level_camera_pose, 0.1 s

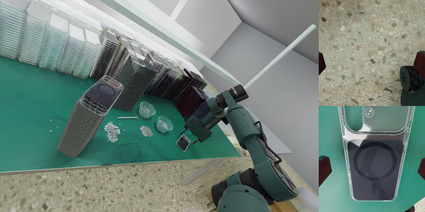R 563 507 703, 0 100 0, 85 0 -53, 86. L -225 890 -385, -19 97 13, 62 1 79, 86. Base. Head -60 51. Camera 551, 31 47 83, 83 -56 0
R641627426500600500585500447086 L444723154481597513562501579086 B500500500 E500500

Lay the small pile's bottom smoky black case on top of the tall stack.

R640627426500600501585501447086 L444723154481597513562502579086 E501501
